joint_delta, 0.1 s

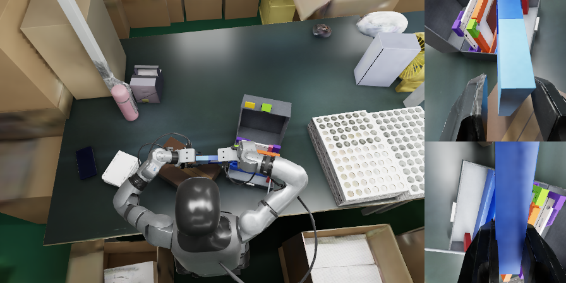R joints -111 -73 82 -30 43 66 50, 284 -133 202, 29 6 -96, 96 -1 29, 17. L joints -58 61 -33 -18 -34 31 -53, 288 21 200, 15 -82 -55, -96 2 -29, 36. Camera -131 -30 1120, 47 0 -88, -5 -100 -2

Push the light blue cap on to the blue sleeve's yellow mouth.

R500496502500497501499483 L510537528497480489476501
